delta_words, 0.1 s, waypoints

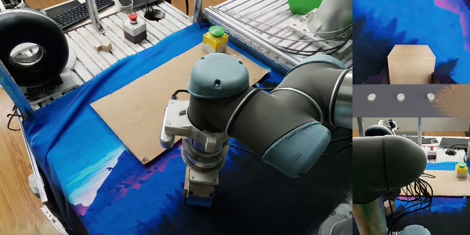R 66 587 247, 1 100 -1, 11 1 99, 59. Camera 629, 2 79 61, 100 -2 0

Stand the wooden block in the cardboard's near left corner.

R up 47 tipaway 0 close 41
